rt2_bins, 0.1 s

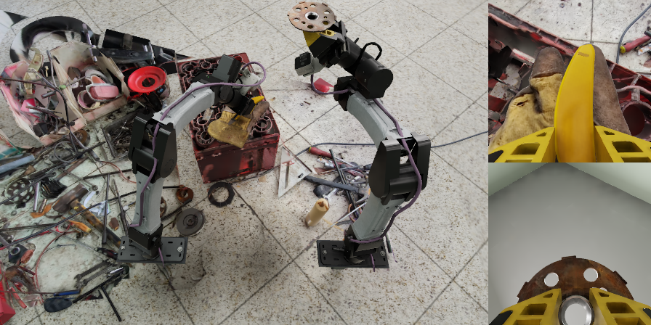R 362 -106 434, 6 83 56, -100 7 0, 20. L 465 25 51, 39 -46 -80, -71 -71 6, 26. Camera -186 16 836, 48 1 -88, 2 -100 0

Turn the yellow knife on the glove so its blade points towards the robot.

0 128 128 128 128 128 128 255 128 129 126 130 131 156 255
